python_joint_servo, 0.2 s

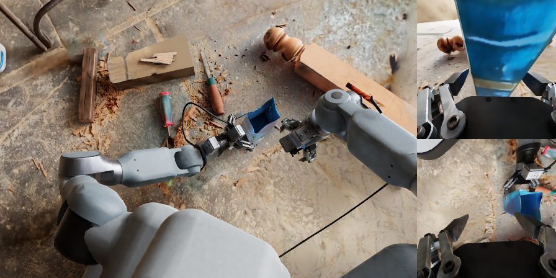R joints -144 -59 81 94 15 6 -55, 398 -111 262, -17 10 -98, 54 84 0, 99. L joints 54 -61 33 -73 -31 -18 -14, 459 7 99, 78 -52 -34, -55 -83 0, 101. Camera 110 29 1431, 17 8 -98, 42 -91 0
right.servo_j([-2.512, -1.037, 1.409, 1.634, 0.270, 0.096, -0.967])
right.gripper.move(0.099)
left.servo_j([0.938, -1.060, 0.574, -1.269, -0.536, -0.315, -0.239])
left.gripper.move(0.101)

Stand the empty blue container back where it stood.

right.servo_j([-2.539, -1.100, 1.427, 1.560, 0.295, 0.100, -0.974])
right.gripper.move(0.100)
left.servo_j([0.978, -0.997, 0.573, -1.358, -0.532, -0.309, -0.266])
